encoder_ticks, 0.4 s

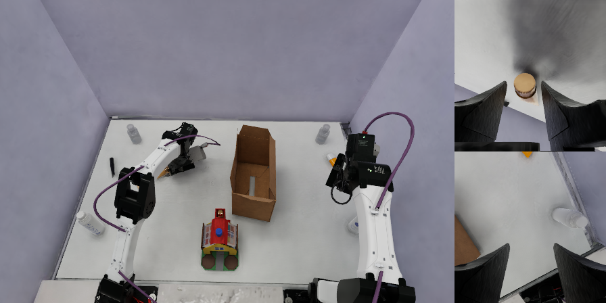R joints -7 80 86 -67 14 16, 291 -379 242, 44 -32 -84, -48 -87 8, 60. L joints -19 139 118 -61 -17 46, 479 228 27, 22 24 -94, -85 -42 -31, 49. Camera -86 -35 980, 56 2 -83, 2 -100 -1
1965,2955,3028,1289,2210,2228,60,1831,3628,3396,1355,1852,2571,49

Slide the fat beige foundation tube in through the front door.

1789,2870,2888,1393,2109,2133,60,1835,3632,3394,1357,1855,2568,49
